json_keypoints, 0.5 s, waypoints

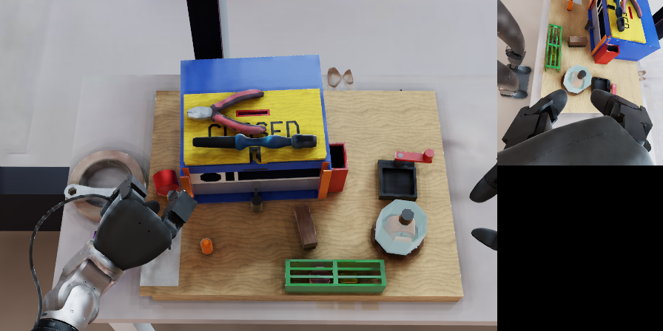R 302 -244 186, 21 64 -74, 95 4 30, 30, tips -12 57 127, -12 95 125, -47 34 57. L 354 144 72, 69 -22 -69, 22 -84 49, 22, tips 24 63 119, 28 92 125, 51 33 44. Camera 3 2 892, 45 3 -89, 4 -100 -1
{"right": {"points": [276.8, -320.5, 274.6, 278.6, -245.0, 178.1, 325.8, -243.3, 193.1], "thumb": [-11.8, 57.4, 127.0], "index": [-12.4, 95.2, 124.5], "middle": [-47.3, 34.2, 56.8]}, "left": {"points": [271.4, 170.5, 155.4, 358.2, 126.2, 82.4, 349.0, 161.5, 62.0], "thumb": [23.9, 63.3, 119.1], "index": [27.9, 91.8, 124.6], "middle": [51.0, 33.2, 44.3]}}

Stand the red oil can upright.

{"right": {"points": [276.8, -322.0, 276.4, 276.4, -246.3, 179.2, 330.0, -244.9, 196.4], "thumb": [-11.7, 58.0, 126.9], "index": [-12.2, 94.4, 124.4]}, "left": {"points": [280.7, 166.5, 130.7, 366.7, 121.8, 57.4, 359.5, 154.2, 39.0], "thumb": [24.1, 62.7, 119.2], "index": [27.7, 91.1, 124.4]}}
